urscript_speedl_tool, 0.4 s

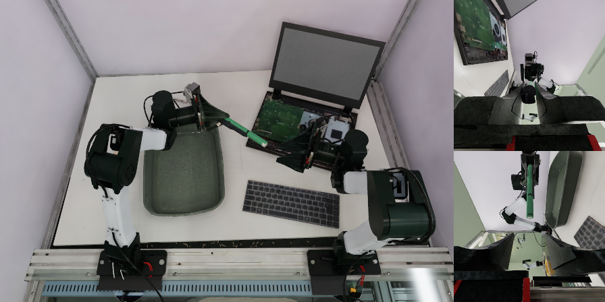R 133 760 447, -94 0 33, 0 100 -2, 74. L -31 767 579, 97 1 24, 1 -100 3, 22. Camera 958, -3 86 51, 100 3 0

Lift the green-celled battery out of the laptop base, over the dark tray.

speedl(in_tool([0.009, 0.000, 0.053, 0.01, -0.03, 0.03]), a=5) # right
rq_move(35) # right
speedl(in_tool([0.000, 0.000, 0.000, 0.00, 0.00, 0.00]), a=5) # left
rq_move(255) # left
